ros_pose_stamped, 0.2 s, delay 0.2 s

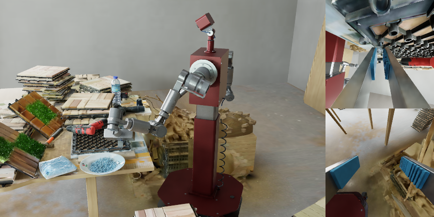R 392 -378 -54, 72 -1 -70, -2 -100 -2, 74. L 335 464 61, 21 -79 -57, 96 26 -1, 11. Base. Camera -432 2032 868, 31 -89 -34, -94 -33 0
right_pose: {position: {x: 0.3916, y: -0.3781, z: -0.0537}, orientation: {x: -0.921, y: 0.014, z: -0.389, w: 0.002}}
right_gripper: {position: 0.0740}
left_pose: {position: {x: 0.3347, y: 0.4640, z: 0.0605}, orientation: {x: 0.536, y: 0.705, z: -0.285, w: 0.367}}
left_gripper: {position: 0.0110}
base: {forward: 0.0000, left: 0.0000, turn_left: 0.000}

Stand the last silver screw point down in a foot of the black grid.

right_pose: {position: {x: 0.3917, y: -0.3781, z: -0.0539}, orientation: {x: -0.921, y: 0.014, z: -0.390, w: 0.002}}
left_pose: {position: {x: 0.3295, y: 0.4827, z: 0.0950}, orientation: {x: 0.537, y: 0.705, z: -0.285, w: 0.367}}
left_gripper: {position: 0.0368}
base: {forward: -0.0001, left: 0.0000, turn_left: 0.000}
